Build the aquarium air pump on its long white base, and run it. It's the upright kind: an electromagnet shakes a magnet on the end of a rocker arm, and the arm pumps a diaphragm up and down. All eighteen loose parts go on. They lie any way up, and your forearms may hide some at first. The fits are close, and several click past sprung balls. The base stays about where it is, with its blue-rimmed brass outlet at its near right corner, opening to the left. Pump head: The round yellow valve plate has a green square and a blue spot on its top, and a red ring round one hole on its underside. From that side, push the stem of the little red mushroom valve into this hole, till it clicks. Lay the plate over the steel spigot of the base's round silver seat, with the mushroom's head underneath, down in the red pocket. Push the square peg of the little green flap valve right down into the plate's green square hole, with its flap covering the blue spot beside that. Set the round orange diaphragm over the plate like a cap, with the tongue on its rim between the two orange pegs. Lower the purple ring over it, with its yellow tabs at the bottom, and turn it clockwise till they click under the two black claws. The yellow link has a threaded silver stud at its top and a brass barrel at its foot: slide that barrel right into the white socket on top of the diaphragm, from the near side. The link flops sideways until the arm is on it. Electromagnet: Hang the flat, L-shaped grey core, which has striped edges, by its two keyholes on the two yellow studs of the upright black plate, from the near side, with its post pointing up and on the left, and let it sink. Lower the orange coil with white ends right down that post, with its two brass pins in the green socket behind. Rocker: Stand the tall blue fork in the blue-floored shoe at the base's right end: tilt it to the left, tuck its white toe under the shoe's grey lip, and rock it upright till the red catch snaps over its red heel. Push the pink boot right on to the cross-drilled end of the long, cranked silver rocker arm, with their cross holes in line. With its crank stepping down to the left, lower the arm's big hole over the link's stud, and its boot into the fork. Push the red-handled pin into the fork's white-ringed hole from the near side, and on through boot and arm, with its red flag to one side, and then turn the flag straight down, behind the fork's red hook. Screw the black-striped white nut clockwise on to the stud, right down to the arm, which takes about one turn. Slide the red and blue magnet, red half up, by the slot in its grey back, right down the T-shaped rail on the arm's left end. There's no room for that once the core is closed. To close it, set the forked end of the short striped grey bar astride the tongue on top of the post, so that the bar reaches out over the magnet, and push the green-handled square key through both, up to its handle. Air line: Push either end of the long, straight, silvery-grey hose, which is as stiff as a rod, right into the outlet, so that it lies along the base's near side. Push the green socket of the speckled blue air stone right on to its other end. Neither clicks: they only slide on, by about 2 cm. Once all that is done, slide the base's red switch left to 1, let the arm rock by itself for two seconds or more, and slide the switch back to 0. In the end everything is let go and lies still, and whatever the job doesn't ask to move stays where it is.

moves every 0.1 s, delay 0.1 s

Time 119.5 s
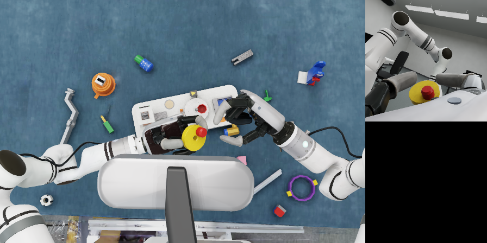C581 R520685273419465453464465587024e594664253 L503695271548413491578538549052e418669251

R535505496505501505500 L500515506510501508490
R535508495505501505500e520522480 L500514505510501508490
R536510494505501504500e521524477 L500514505509502508490
R524506496504501502500 L500511504506501505490
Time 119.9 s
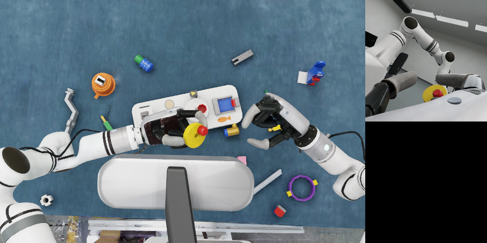C581 R534689271421463452467459585024e601671247 L504700273555420477576537553052e420668253

R523505496504502501500 L500511504506501506490
R530506495505502500500 L500513505508501507490
R536509494505503499500 L499515507510501508490
R524505495504502499500e514509481 L499511505506501506490
